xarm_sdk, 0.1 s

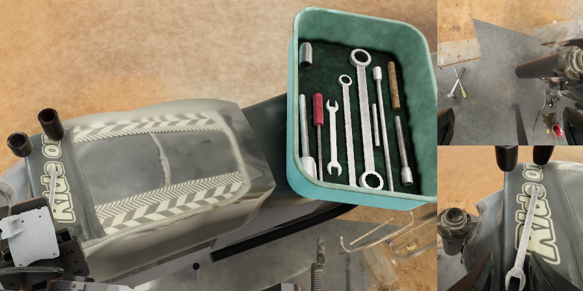R 265 123 133, 82 10 -56, 12 -99 0, 35. L 280 358 168, 46 1 -89, -1 -100 -2, 98. Camera 60 -7 752, 42 -24 -88, -26 -96 13
right.set_servo_cartesian([264.8, 123.3, 133.4, 179.9, -55.8, 7.2])
right.set_gripper_position(303)
left.set_servo_cartesian([280.4, 358.2, 168.3, -179.0, -27.3, -1.2])
left.set_gripper_position(850)

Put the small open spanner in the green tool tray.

right.set_servo_cartesian([264.6, 116.5, 125.2, 178.1, -54.4, 9.1])
right.set_gripper_position(304)
left.set_servo_cartesian([280.5, 357.8, 168.4, -179.1, -27.3, -1.0])
